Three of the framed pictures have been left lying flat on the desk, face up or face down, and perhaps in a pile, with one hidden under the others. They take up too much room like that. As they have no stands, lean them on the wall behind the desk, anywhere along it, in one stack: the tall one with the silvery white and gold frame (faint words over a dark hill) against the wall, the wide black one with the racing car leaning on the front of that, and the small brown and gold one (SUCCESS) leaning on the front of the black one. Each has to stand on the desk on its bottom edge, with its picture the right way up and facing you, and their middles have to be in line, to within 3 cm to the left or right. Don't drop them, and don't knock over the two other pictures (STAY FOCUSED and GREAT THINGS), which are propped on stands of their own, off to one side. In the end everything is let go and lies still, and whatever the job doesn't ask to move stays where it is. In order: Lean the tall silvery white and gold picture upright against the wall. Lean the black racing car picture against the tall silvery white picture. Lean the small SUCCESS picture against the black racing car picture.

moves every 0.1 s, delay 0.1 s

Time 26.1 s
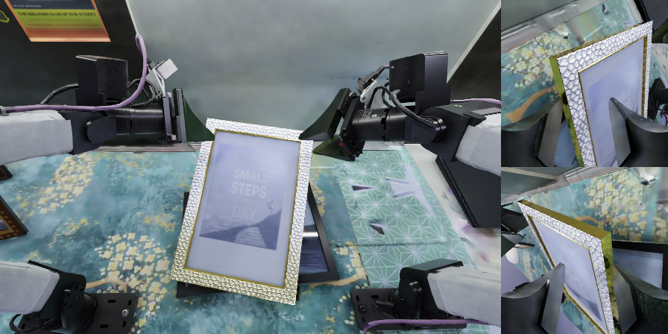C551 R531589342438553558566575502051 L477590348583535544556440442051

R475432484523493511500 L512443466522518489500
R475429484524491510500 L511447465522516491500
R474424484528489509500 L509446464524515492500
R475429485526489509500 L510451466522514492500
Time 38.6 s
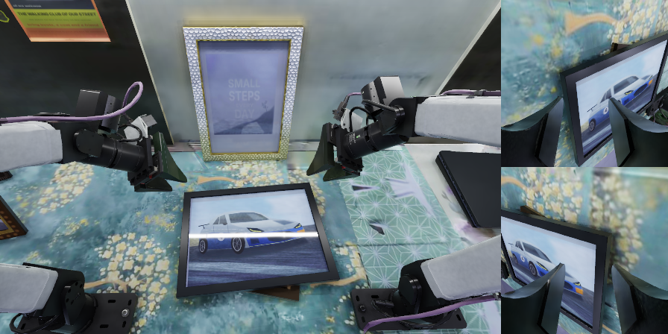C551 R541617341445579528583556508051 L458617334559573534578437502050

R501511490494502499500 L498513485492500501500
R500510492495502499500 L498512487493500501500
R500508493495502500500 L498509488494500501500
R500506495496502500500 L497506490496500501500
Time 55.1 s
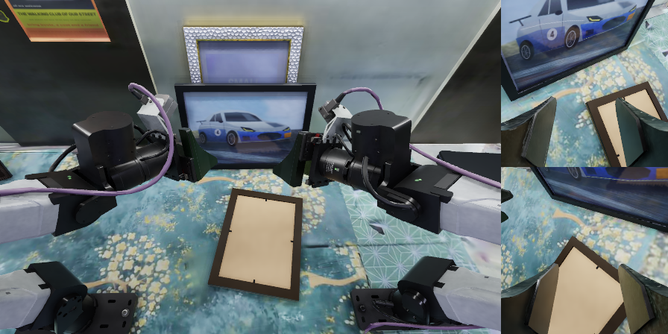C551 R519602333439543567579544544066 L476600340559530575580468449066

R502514471491511495500 L499513481494486501500
R502513472492510495500 L498512482495486501500
R505513471493510494500 L497512481495486502500
R508513471494511494500 L496512480496486502500
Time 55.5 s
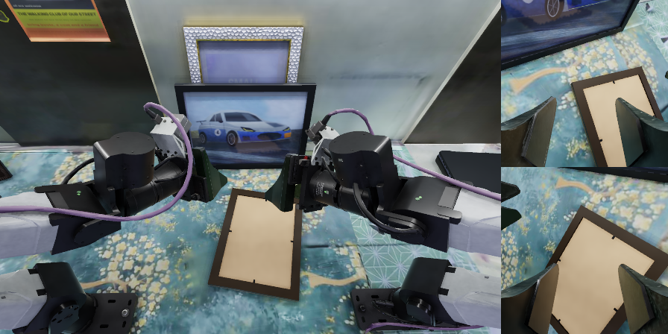C551 R516608321442553562581545537066 L481605330556537574583466455066

R508510472496510494500 L495510481497487502500
R511509472498510494500 L493512478498487502500
R513509471500510493500 L492512477499486503500
R514507475501509494500 L491511479500487503500
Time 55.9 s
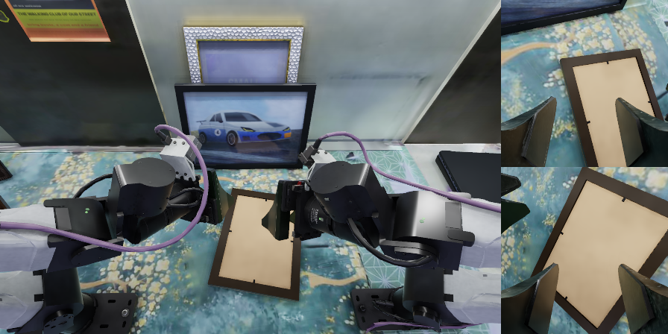C551 R514612308446561558584542534066 L485611320553543573585467459066

R517507476503508494500 L489511479502487503500
R520506477505508495500 L487513478504487504500
R519503483506508496500 L486511482504488504500
R520503484509507497500 L485510482506488504500
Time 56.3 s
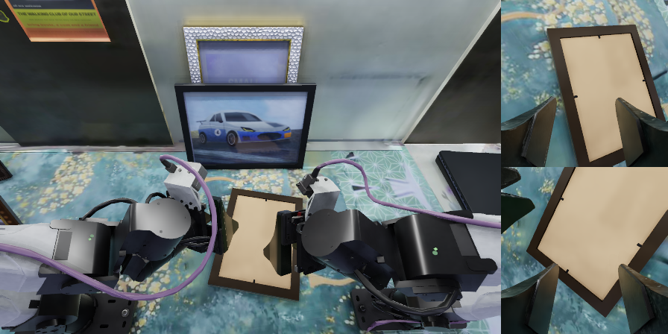C551 R515616295448565556586538535066 L487615308551545573586468459066

R522502484512506497500 L483510480509488503500
R519500490511505498500 L483508487508490503500
R520500495513504500500 L481507488511491501500
R520499500515504501500 L481503492513490499500
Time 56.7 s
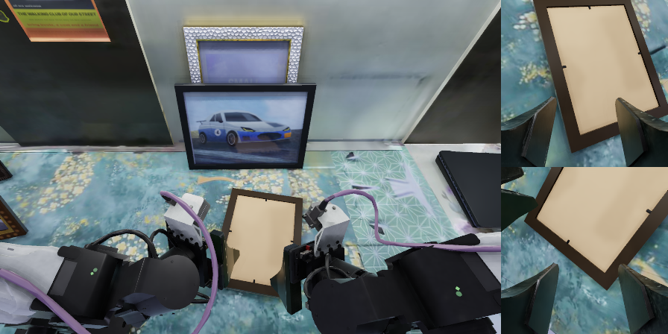C551 R518618285448563557585534540066 L487618298551543575586471458066

R518499496515501501500 L484503488513493500500
R515498500514502503500 L485501493512493498500
R513498506513503504500 L485499499512492497500
R512500508513502503500 L485500501512493497500
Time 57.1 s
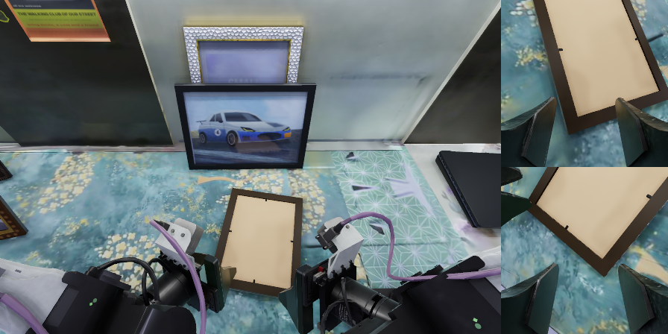C551 R521619279444558559582533546066 L486621290552538576585473455066

R510498509512502503500 L487499502511494498500
R508497510511502502500 L487498506510494498500
R507498511509502502500 L488498509509495499500
R507499512509502501500 L488500509508495501500
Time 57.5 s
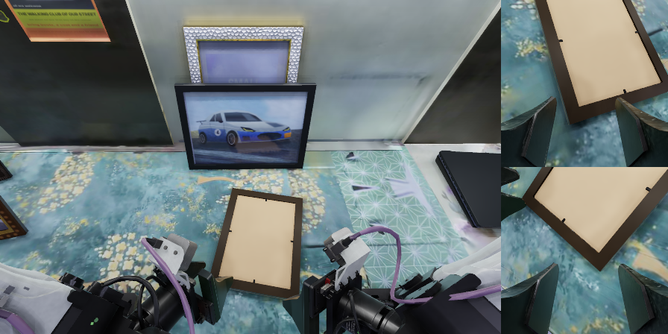C551 R523622277442555560581533548066 L484624287553534578585474454066

R506500511508502501500 L490500508508496501500
R504500510508501501500 L493499507508496500500
R503497509507501502500 L493497508507496499500
R502495509507501502500 L494494509507496498500
